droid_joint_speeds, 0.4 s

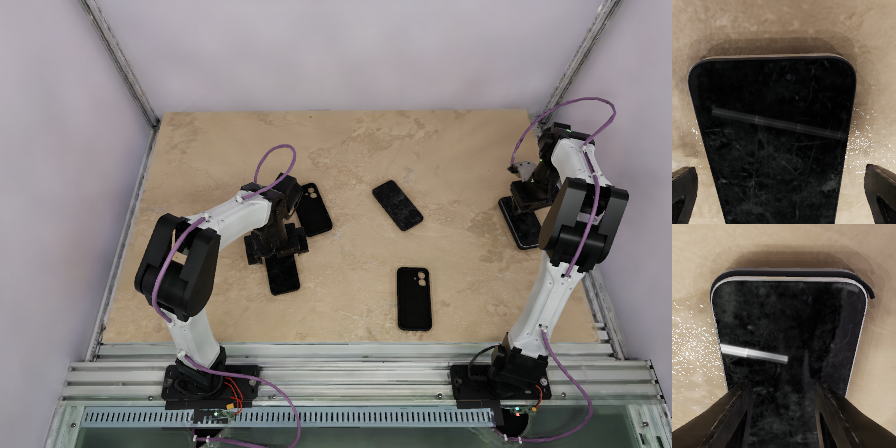R joints -18 127 103 -67 0 -29, 405 -430 38, -2 0 -100, 20 -98 -1, 33. L joints -25 103 66 -52 0 -38, 286 176 25, 0 0 -100, 23 -97 0, 87. Camera -157 28 950, 50 1 -87, 0 -100 -1

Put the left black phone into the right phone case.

[0.00, 0.02, -0.08, 0.09, 0.00, 0.00, 0.64, 0.00, 0.01, -0.02, 0.03, 0.00, 0.00, 0.00]
